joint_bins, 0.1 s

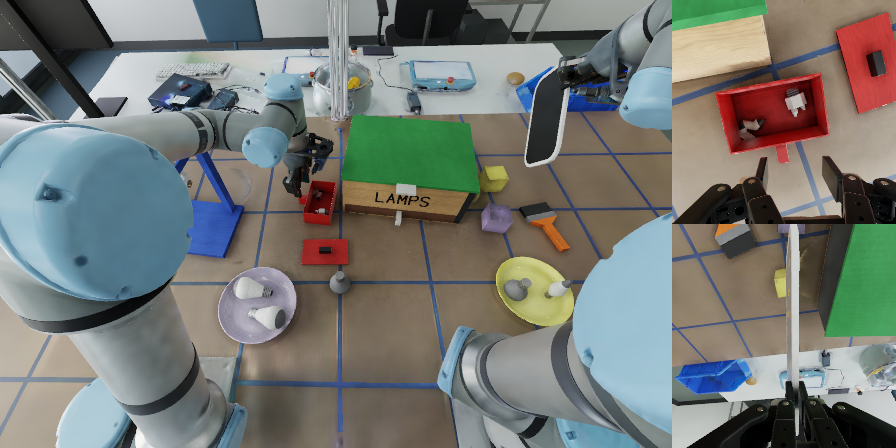R joints 60 -98 107 -136 -77 -197, 590 -474 388, 61 -8 -79, 14 99 0, 7. L joints -102 -112 -100 -58 91 95, 556 115 105, 0 0 -100, -95 31 0, 55. Camera 1 -5 750, 55 3 -83, 1 -100 -2

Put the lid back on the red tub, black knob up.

128 128 128 128 128 128 0 125 131 123 130 128 145 161
